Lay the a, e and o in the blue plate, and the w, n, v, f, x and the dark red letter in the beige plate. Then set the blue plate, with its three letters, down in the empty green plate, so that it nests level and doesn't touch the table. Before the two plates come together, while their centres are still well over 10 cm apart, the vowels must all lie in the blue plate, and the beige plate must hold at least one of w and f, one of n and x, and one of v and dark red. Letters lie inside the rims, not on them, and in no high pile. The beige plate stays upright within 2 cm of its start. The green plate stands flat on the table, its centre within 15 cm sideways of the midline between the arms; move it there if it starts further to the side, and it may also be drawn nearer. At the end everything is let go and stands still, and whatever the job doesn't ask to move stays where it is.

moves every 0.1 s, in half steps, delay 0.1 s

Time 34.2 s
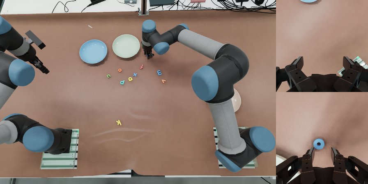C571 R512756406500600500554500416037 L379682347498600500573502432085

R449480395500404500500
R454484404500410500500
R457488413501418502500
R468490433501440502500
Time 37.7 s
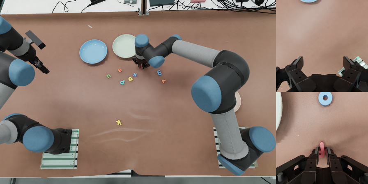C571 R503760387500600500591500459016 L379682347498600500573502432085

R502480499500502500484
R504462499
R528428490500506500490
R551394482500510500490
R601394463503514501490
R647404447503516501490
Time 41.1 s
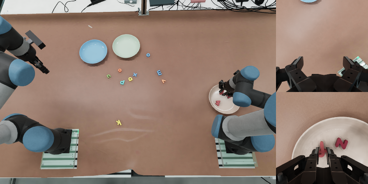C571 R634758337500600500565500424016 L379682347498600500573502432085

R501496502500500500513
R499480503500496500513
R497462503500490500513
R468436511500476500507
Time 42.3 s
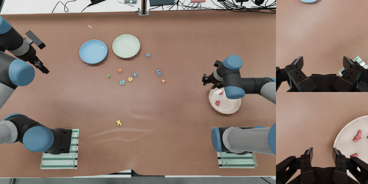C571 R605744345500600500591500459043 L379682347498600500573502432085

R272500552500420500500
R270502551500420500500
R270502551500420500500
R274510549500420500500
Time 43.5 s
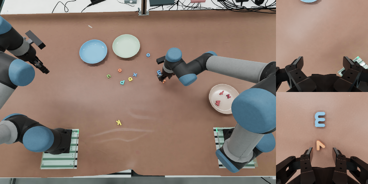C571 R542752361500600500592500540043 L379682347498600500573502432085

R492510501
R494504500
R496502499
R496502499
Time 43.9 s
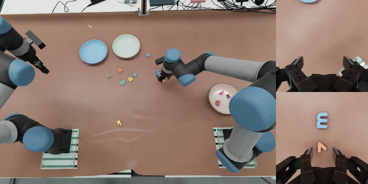C571 R541754361500600500591500541043 L379682347498600500573502432085

hold
hold
hold
hold
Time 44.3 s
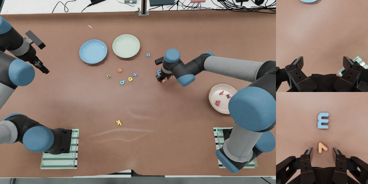C571 R541754361500600500591500541043 L379682347498600500573502432085

hold
R502512499
R502526499
R502534499
R504540499
R504532499
R504524499
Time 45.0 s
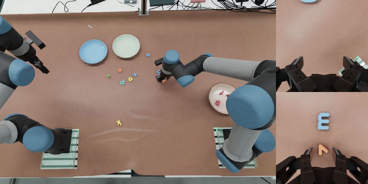C571 R541757361500600501591500542043 L379682347498600500573502432085

R504516499
R504510499
R503506497
R503504497
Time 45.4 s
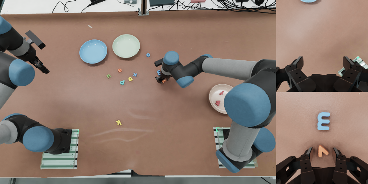C571 R541759361500600501591500542043 L379682347498600500573502432085

R503502497497500499460
R504500499498500501460
R502500499498500501460
hold
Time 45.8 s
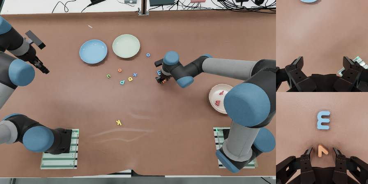C571 R541760361500600500591500542029 L379682347498600500573502432085

R500498500500500500471
R500498500500500500479
R500498500500500500479
R502480499500502500479
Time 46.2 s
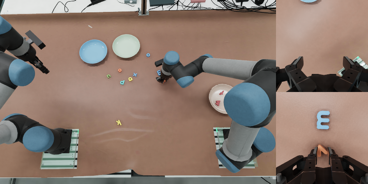C571 R541760360500600500591500542021 L379682347498600500573502432085

R502464499
R525430491500510500490
R546398486502516499490
R594396471502524499490
R637406454502530499490
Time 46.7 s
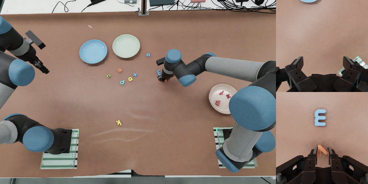C571 R545752359500600499593500538021 L379682347498600500573502432085

R674434441502534499490
R697458433502536499490
R710476429502536499490
R715486425503536501490
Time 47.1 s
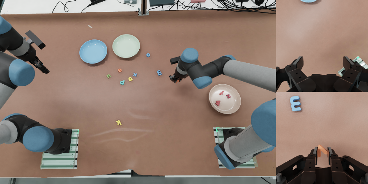C571 R566744352500600499597500524021 L379682347498600500573502432085

R719492424503536501490
R719496424503536501490
R719500424502536499490
R719502424502536499490
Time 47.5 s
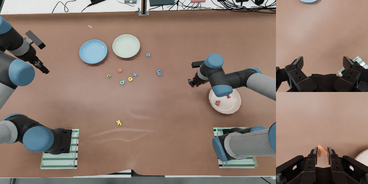C571 R590743344500600499599500511021 L379682347498600500573502432085

R705524426502536499490
R692546431502536499490
R649570446502532499490
R609586460502530499490
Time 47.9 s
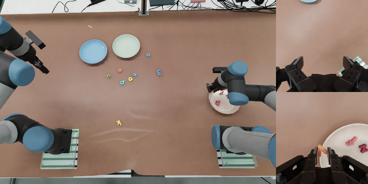C571 R615746336500600499600500496021 L379682347498600500573502432085

R567578474502522499490
R539564484502516499490
R521542493500510500490
R509524497
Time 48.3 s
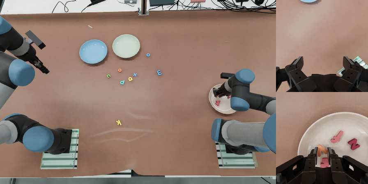C571 R625755332500600500599500486021 L379682347498600500573502432085

R504512501
R503506501
hold
hold
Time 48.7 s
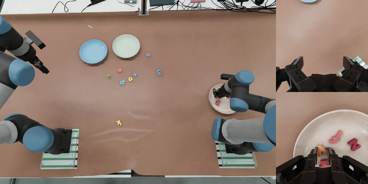C571 R626758331500600499599500484021 L379682347498600500573502432085

hold
hold
hold
R500498500500500500514
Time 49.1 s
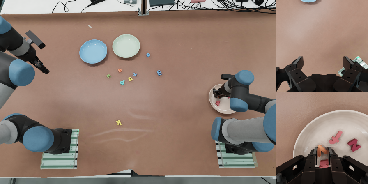C571 R626758332500600500599500484021 L379682347498600500573502432085

R500496500500500500513
R497478499500500500513
R496462501500500500513
R466434512502500499508
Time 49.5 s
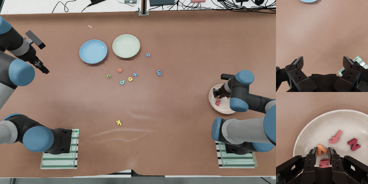C571 R626757331500600499599500484034 L379682347498600500573502432085

R440412521
R388418537502502499512
R348428549502502499512
R312450557500504500512
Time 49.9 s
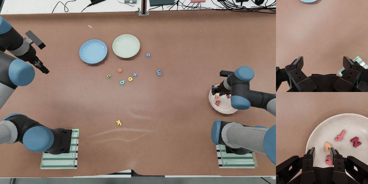C571 R620749334500600500599500483034 L379682347498600500573502432085

R293470562500504500512
R281484564
R275492566
R271496567500502500500
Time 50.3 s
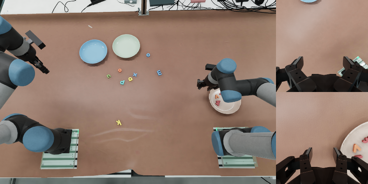C571 R597744341500600500598500482046 L379682347498600500573502432085

R269498568
R269500566500504500500
R269500566
R271502565
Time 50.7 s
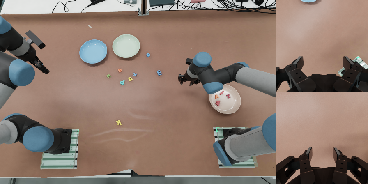C571 R570744350500600500598500480046 L379682347498600500573502432085

R271502565500504500500
R271502565
R271500565
R270500563500504500500
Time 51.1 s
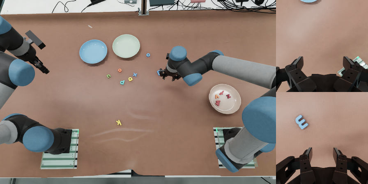C571 R542744358500600500598500479046 L379682347498600500573502432085

R272500563
R276508561
R282516561500504500500
R313534553
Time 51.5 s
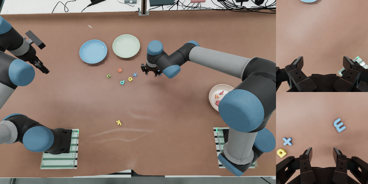C571 R512745367500600500597500477046 L379682347498600500573502432085

R341552543
R389558528
R427558517
R458542508
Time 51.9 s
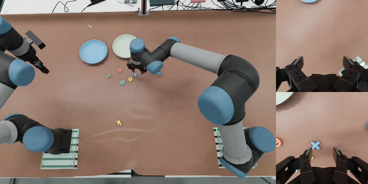C571 R496749372500600500597500476046 L379682347498600500573502432085

R478528503
R487516500
R491508499
R494504500
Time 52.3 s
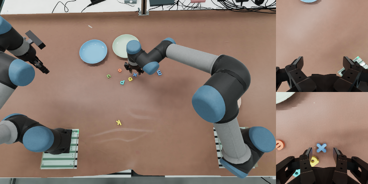C571 R493754373500600500597500476046 L379682347498600500573502432085

R496500499
hold
hold
hold
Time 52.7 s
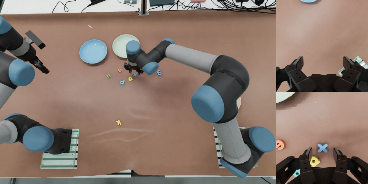C571 R492754373500600500597500476046 L379682347498600500573502432085

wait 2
R502512499
R502526499
R500534500
R501542497
R501534497
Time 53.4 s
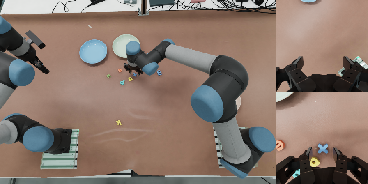C571 R492756373500600500597500476046 L379682347498600500573502432085

R501526497
R501518497
R502512499
R502508499
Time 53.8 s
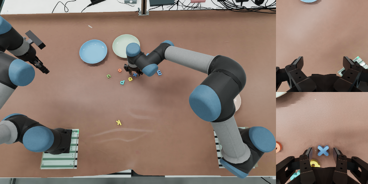C571 R492759373500600500597500476046 L379682347498600500573502432085

R502504499
R502500499499502498460
R502496499499502498460
R500496500500502500460
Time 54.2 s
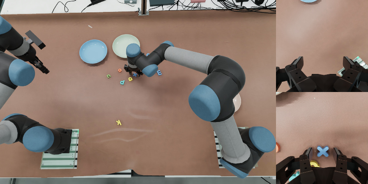C571 R492760373500600500597500476046 L379682347498600500573502432085

R500494500
R498494501500500500468
R499494503500500500477
R499494503500500500477
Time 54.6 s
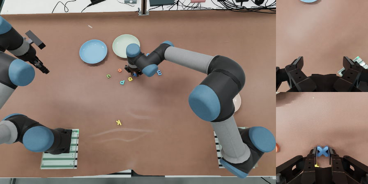C571 R492760373500600500597500475023 L379682347498600500573502432085

R499494503500500500477
R498496501
hold
hold
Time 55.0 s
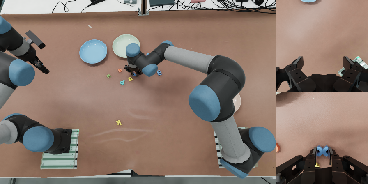C571 R492760373500600499597499475023 L379682347498600500573502432085

hold
R502482499501502502490
R502464499501504502490
R526430491500512500490
R552402484500520500490
R603404466500528500490
R649416452500534500490
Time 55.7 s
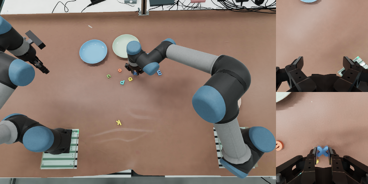C571 R494752372500600500596500471023 L379682347498600500573502432085

R685442442500538500490
R710466433500540500490
R723484429500540500490
R728494425500542500490
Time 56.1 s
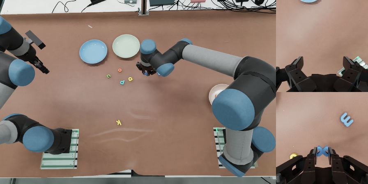C571 R514744366500600500590500457023 L379682347498600500573502432085

R732500423500542500490
R731502421500542500490
R731504421500542500490
R731504421500542500490
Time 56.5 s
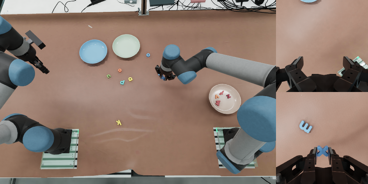C571 R541743357500600500582500442023 L379682347498600500573502432085

R731504421500542500490
R731504421500542500490
R730504420500542500490
R730504420500542500490
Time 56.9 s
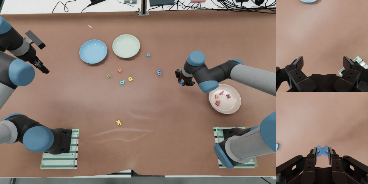C571 R573743347500600500569500427023 L379682347498600500573502432085

R728506420500542500490
R728506420500542500490
R728508418500542500490
R726510419498542501490
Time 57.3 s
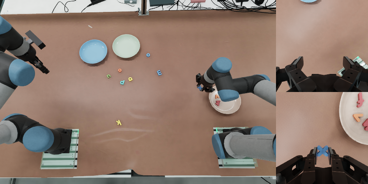C571 R601742339500600501555501417023 L379682347498600500573502432085

R712532422498540501490
R697552427498540501490
R653576440498538501490
R611594455500534500490
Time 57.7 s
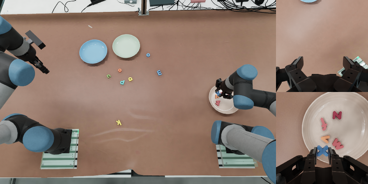C571 R624745331500600500542500409023 L379682347498600500573502432085

R568584470500526500490
R538572480500518500490
R519548487498510501490
R509530490
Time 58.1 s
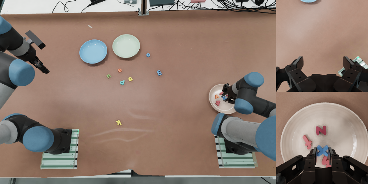C571 R634755328500600501531501405023 L379682347498600500573502432085

R504518492
R502510493
R500508494
R500506494
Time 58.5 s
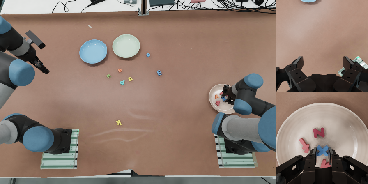C571 R635757327500600500529500404023 L379682347498600500573502432085

R498504494
R499504496
hold
hold
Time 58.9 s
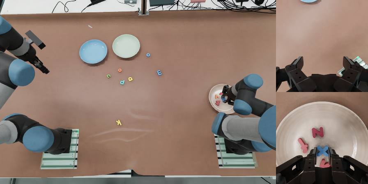C571 R635758327500600500529500404023 L379682347498600500573502432085

hold
hold
hold
R501496502502500499514
R501494502502500499513
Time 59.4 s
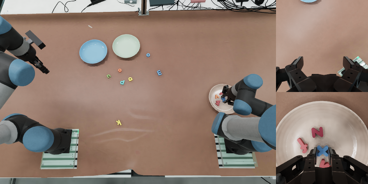C571 R635758326500600500529500404023 L379682347498600500573502432085

R499476503500496500513
R494460502500492500513
R463432509500482500508
R434410517500470500500
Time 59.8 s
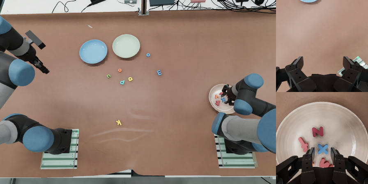C571 R635756326500600500531500405036 L379682347498600500573502432085

R379416530500458500507
R334430539502448499507
R298452547502442499507
R276472551502438499507
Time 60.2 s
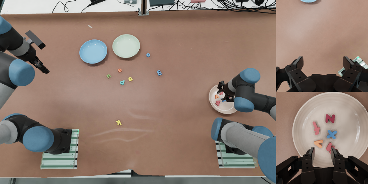C571 R623746330500600500545500411039 L379682347498600500573502432085

R264484553500436500500
R258494553500436500500
R256498553500436500500
R254500554500434500500
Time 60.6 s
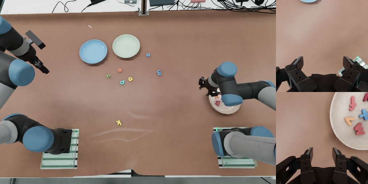C571 R596744336500600500567500426043 L379682347498600500573502432085

R253500552500434500500
R252502553500434500500
R252502553500434500500
R253502552500434500500
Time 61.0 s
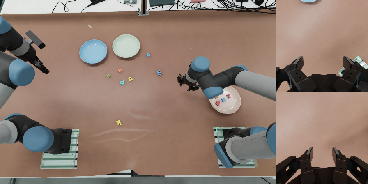C571 R567743343500600500585500447043 L379682347498600500573502432085

R253502552500434500500
R253502552500434500500
R255502552500434500500
R255502552500434500500
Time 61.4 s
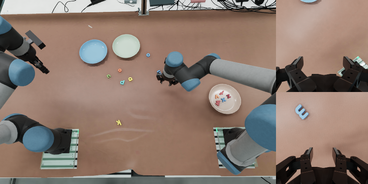C571 R537743350500600500596500472043 L379682347498600500573502432085

R255502552500434500500
R255502552500436500500
R255504552500436500500
R257504551500434500500
